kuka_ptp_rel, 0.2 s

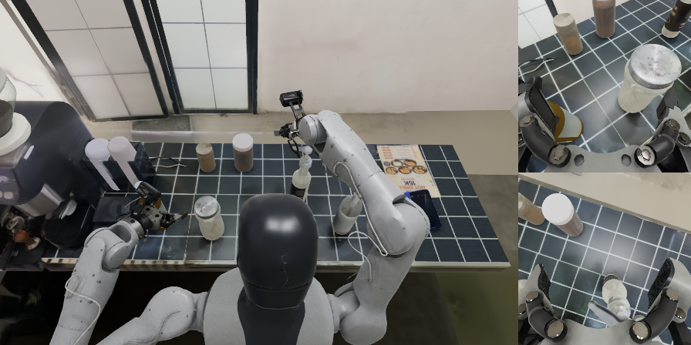R joints -107 80 126 -71 67 12 48, 577 -89 358, 66 22 -72, 31 -95 -1, 121. L joints -19 36 -7 -137 -13 -21 -35, 338 312 248, 78 -51 -37, -55 -84 -2, 121. Camera -135 33 1117, 57 -1 -82, 0 -100 1

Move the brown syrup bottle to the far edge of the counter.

R: PTP_REL {A1 -2.07, A2 3.31, A3 1.20, A4 0.72, A5 1.65, A6 3.90, A7 -3.21}
L: PTP_REL {A1 0.00, A2 0.33, A3 3.90, A4 -0.04, A5 3.32, A6 -2.38, A7 4.11}
